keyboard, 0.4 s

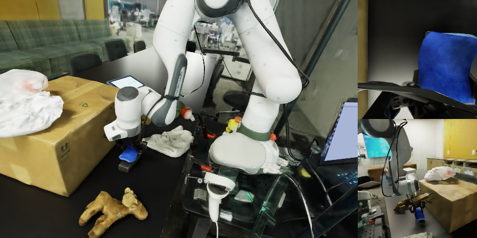R -128 581 597, -2 98 21, 98 6 -18, 62. Camera 647, 8 52 85, 99 -16 0

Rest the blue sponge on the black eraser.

> f3 s1 x39
